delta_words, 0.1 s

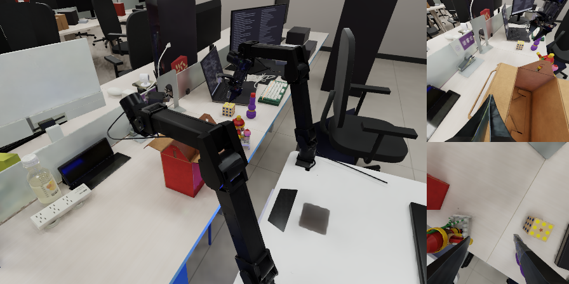R 79 529 1083, -37 92 -12, -3 12 99, 73. L -177 458 739, 9 49 87, 99 1 -10, 0. Camera 688, 0 59 81, 100 0 0

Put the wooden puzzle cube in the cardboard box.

R right 6 down 23 away 66 tipaway 2 cw 9 tipright 7 open 1 L right 0
